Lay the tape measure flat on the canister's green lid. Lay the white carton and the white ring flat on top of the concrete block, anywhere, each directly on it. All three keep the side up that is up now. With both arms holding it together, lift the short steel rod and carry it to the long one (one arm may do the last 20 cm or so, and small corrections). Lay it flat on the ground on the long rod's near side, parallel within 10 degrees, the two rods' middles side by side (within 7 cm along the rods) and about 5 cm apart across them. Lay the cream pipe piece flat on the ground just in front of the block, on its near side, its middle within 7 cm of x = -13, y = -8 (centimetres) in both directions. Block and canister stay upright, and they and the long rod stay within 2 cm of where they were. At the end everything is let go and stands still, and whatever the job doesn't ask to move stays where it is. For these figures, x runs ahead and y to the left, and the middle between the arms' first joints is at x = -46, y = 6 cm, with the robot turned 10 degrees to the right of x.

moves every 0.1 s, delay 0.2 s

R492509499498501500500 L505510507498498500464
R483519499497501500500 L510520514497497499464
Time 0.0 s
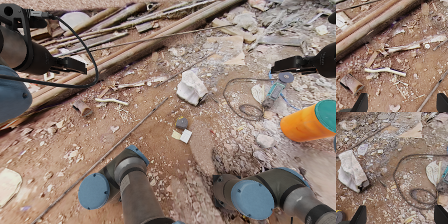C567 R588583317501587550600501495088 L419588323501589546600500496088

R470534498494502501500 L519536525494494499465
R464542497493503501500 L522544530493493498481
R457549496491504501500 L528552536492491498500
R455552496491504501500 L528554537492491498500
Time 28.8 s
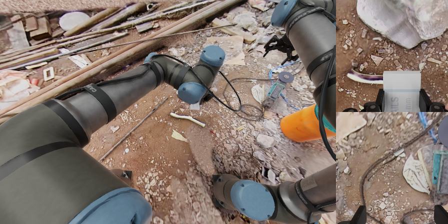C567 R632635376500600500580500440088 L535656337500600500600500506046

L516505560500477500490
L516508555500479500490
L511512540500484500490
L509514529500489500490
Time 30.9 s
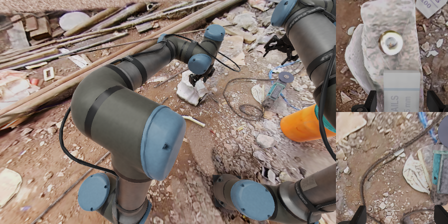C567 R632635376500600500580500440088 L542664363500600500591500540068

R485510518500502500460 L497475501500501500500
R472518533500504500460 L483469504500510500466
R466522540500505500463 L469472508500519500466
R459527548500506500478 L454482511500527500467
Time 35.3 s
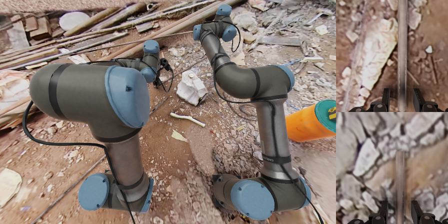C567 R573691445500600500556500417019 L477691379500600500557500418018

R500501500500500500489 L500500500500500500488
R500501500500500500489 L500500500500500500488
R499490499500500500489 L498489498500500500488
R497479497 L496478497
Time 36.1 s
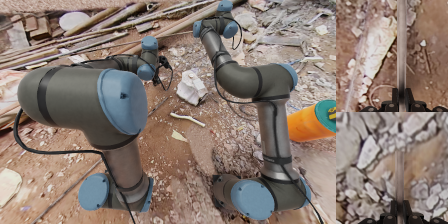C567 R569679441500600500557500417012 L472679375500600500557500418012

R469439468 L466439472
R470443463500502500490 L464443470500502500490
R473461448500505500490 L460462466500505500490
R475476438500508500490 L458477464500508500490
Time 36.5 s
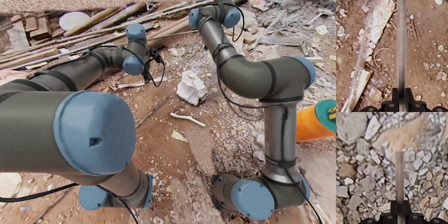C567 R559660432500600500556500417012 L462660366500600500556500417012

R478492428500510500490 L457493463500510500490
R478495429500510500490 L458496465500510500490
R478499428500510500490 L459499465500510500490
R477499429501510500490 L460499466500510500490
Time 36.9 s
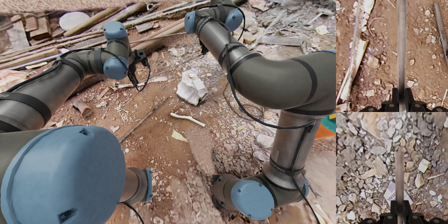C567 R550655404500600499545499411012 L445655351500600499545499411012

R476498429501510500490 L460499467501510500490
R476499429501510500490 L460500467501510500490
R474499429500510500490 L461500467500509500490
R474500429500510500490 L461500467500509500490
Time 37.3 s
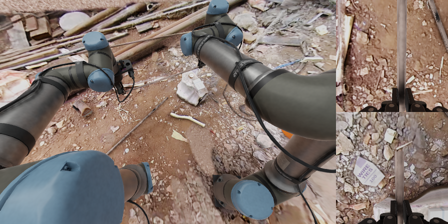C567 R542655382500600499535499406012 L433655341500600500535500406012

R472501432500509500490 L462501466500509500490
R471503431500508500490 L462503464501509500490
R469506433501507500490 L462506463500508500490
R468509433501507500490 L462509461500507500490
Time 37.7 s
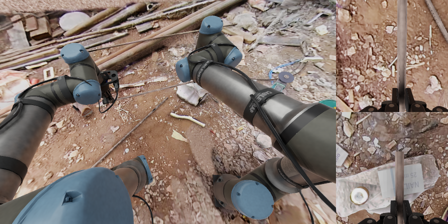C567 R531656353500600499523499403012 L417656326500600499522499403012

R466513435501506500490 L461513459500505500490
R465515436500505500490 L461515456501505500490
R464521438500503500490 L461521453501503500490
R463525439500502500490 L462524450
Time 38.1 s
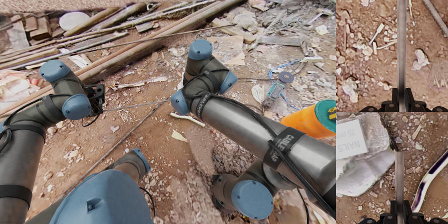C567 R519661330500600500516500401012 L403662311501600499516499401012

R463529443 L462528447
R462530445 L462529445
R460530451500498501490 L462529443500499500490
R459528455500497500490 L461527443500497500490
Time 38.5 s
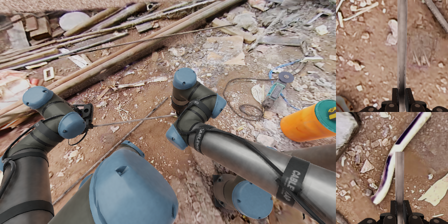C567 R505671309500600500515500401012 L390672291501600500515500401012

R456523465500494500490 L460522441500494500490
R454519472500492500490 L460519440500491500490
R450513486500487500490 L462512437500488501490
R447510494500485500490 L463509436500485501490
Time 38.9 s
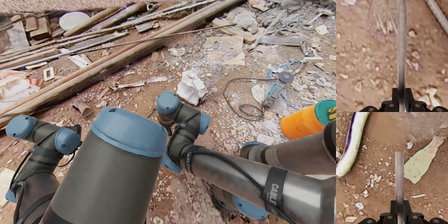C567 R489679297500600500523500403012 L375680270501600499523499403012

R443507503500482500490 L467505432500482501490
R441506506500480500490 L471505431500480500490
R440504505500479500490 L478503428500479500490
R442504501500479500490 L483504427500479500490
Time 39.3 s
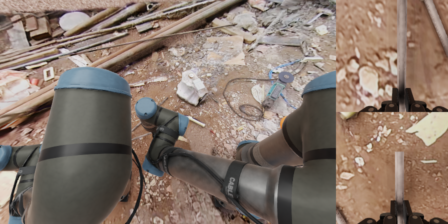C567 R472681297500600500541500409012 L365682248500600499541499409012

R450504490500481500490 L493503426500481500490
R458505483500482500490 L499504426500483500490
R470505475500485500490 L507503430500486500490
R477505473500487500490 L511504435501487501490
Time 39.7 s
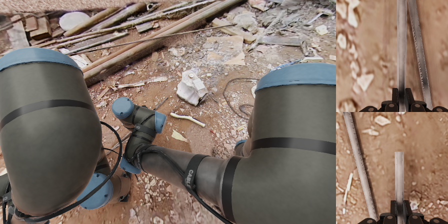C567 R451683294500600500564500423012 L362684219501600499564499423012

R485503476499491500490 L510502449500491501490
R488503481499493500490 L508502460500493501490
R493501490500497500490 L503500480500497500490
R496501495 L501499490
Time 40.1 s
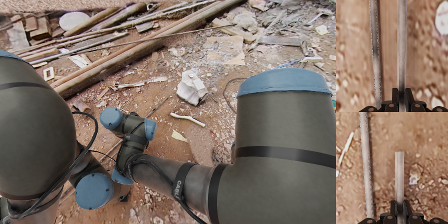C567 R446684286500600499572499431012 L365685201500600500572500431012

hold
hold
hold
hold
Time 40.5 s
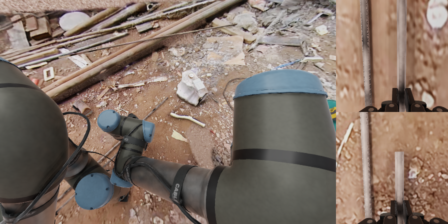C567 R445684286500600500573500431012 L365685200500600500573500431012

R499506500 L498505501
R498512501 L497512503
R499514501 L497514503
R500511501 L499512502
R501507500 L501507501
R501505500 L501505500
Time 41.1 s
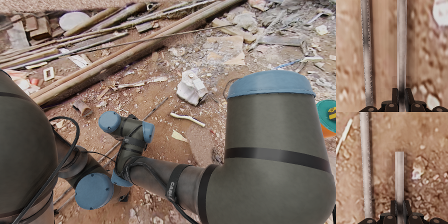C567 R445688286500600500573500431012 L364689200500600500573500431012

R501503500499500500519 L501503500500500500518
R501502500499500500519 L500503500500500500518
R501501500500500500519 L500501500500500500518
R500500501500500500511 L500500500500500500511
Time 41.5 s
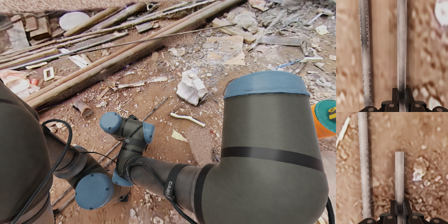C567 R445689286500600499573500431020 L364690200500600500573500431019

L501500501
hold
hold
hold
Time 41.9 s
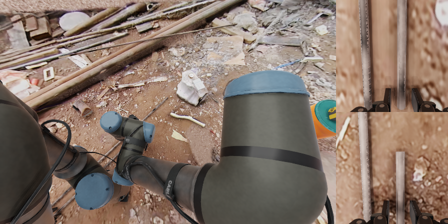C567 R445689286500600500573500431031 L365690201500600500573500431030

hold
R501491500 L500491500
R501481500 L500481500
R502469502 L497469497
R504464505 L495465494
R508462510500500500540 L490463489500500500540
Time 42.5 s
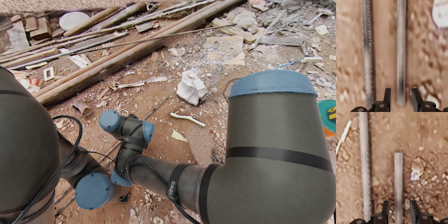C567 R445683286500600499573499431031 L364683200500600500573500431030

R512463513500500500540 L487464487500500500540
R511469513500500500540 L487470488500500500540
R509475510501500501540 L490476490500500500540
R504486505501500501532 L495488495500500500532
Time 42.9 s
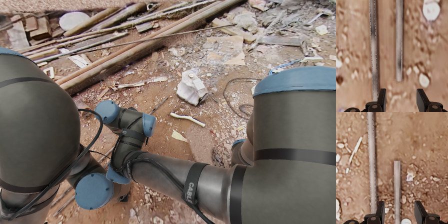C567 R449671290501600499573499431061 L360671196500600500573500431062

R502493502500500501520 L498495497500500500519
R501500500500500500507 L500500500500500500507
hold
hold
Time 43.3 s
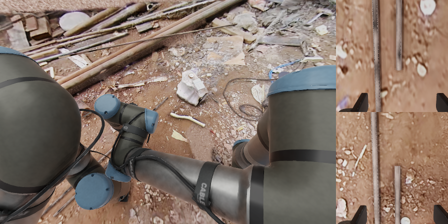C567 R450668291500600500573500431088 L359669195500600500573500431088

hold
hold
hold
hold
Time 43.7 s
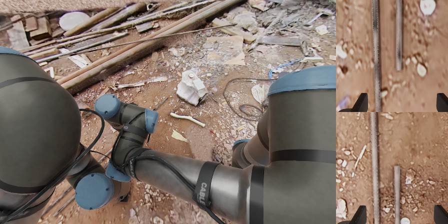C567 R450668291500600500573500431088 L359669195500600500573500431088

hold
hold
hold
hold
